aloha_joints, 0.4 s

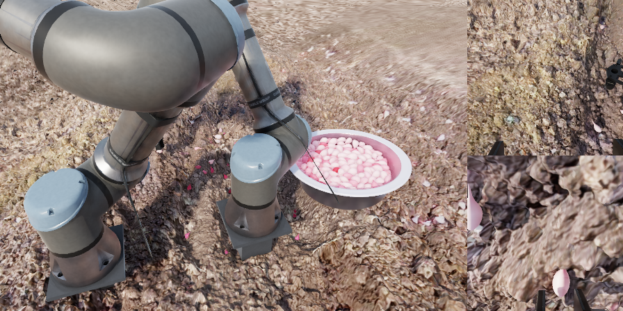R joints -55 -123 -104 -63 95 -26, 479 -11 75, -32 -11 -94, 83 -52 -22, 27. L joints -45 -53 -111 -86 70 41, 372 265 532, 47 -1 -88, 0 -100 1, 88. Camera -505 9 753, 75 -25 -61, -31 -95 0
[-0.778, -0.919, -1.940, -1.496, 1.222, 0.720, 1.00, -0.967, -2.142, -1.809, -1.098, 1.666, -0.458, 0.30]

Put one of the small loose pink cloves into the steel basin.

[-0.778, -0.919, -1.940, -1.496, 1.222, 0.720, 1.00, -0.970, -2.163, -1.812, -1.079, 1.675, -0.462, 0.30]
